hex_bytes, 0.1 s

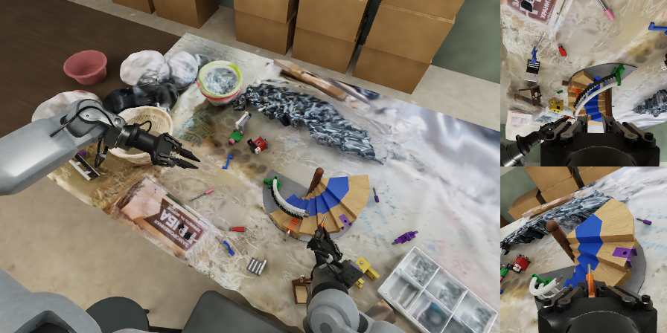R 203 814 301, 13 57 81, 81 41 -42, 11. L -152 702 446, 82 56 -10, 12 0 99, 23. Camera 949, 0 85 53, 100 0 0

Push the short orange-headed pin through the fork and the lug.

6E877F82E8037CB86CFFF800800800800800800BAF
